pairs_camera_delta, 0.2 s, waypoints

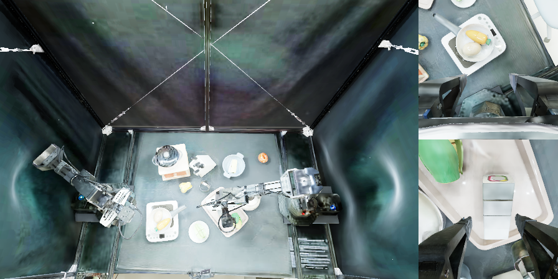R 62 324 1171, 1 45 89, -99 15 -6, 55. L -331 311 988, 32 56 76, -47 79 -39, 63. Camera 1249, 0 -44 -90

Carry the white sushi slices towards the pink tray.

R: position x=-5 y=-33 z=-69 rotation rx=+0.0 ry=-0.5 rz=+0.8 grip=+1 | L: position x=+0 y=+0 z=+1 rotation rx=+0.1 ry=-0.1 rz=+0.1
